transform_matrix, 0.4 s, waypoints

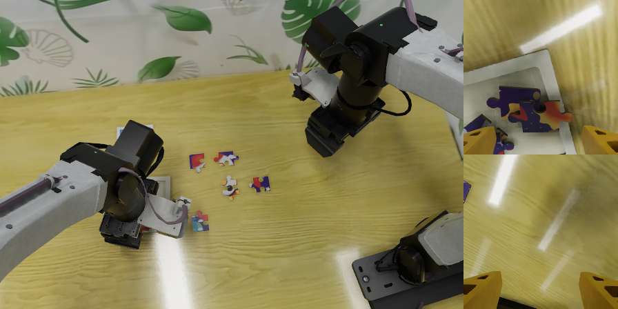R 233 -233 130, -1 0 -100, 43 -90 -1, 55. L 215 134 29, 2 0 -100, -88 47 -2, 62. Camera -14 23 753, 38 -11 -92, -28 -96 0
right matrix: 0.901 0.434 -0.009 0.233 0.434 -0.901 0.003 -0.233 -0.006 -0.006 -1.000 0.130; gripper: 0.055
left matrix: -0.475 -0.880 0.018 0.215 -0.880 0.475 -0.004 0.134 -0.005 -0.018 -1.000 0.029; gripper: 0.062

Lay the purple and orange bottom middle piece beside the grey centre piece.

right matrix: 0.901 0.434 -0.009 0.233 0.434 -0.901 0.003 -0.234 -0.007 -0.006 -1.000 0.130; gripper: 0.056
left matrix: -0.464 -0.886 0.012 0.212 -0.886 0.464 -0.005 0.130 -0.001 -0.012 -1.000 0.019; gripper: 0.063
